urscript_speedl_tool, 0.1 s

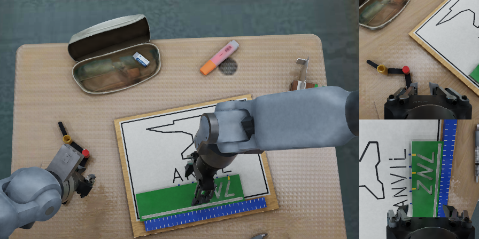R 25 1259 206, -26 93 -25, 20 -20 -96, 70. L -212 1258 244, 17 94 31, 82 4 -57, 24. Camera 1324, 0 96 29, 100 0 0

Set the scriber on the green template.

speedl(in_tool([0.000, 0.000, 0.000, 0.00, 0.00, 0.00]), a=5) # right
rq_move(82) # right
speedl(in_tool([0.001, -0.020, -0.001, 0.06, -0.03, -0.09]), a=5) # left
rq_move(191) # left
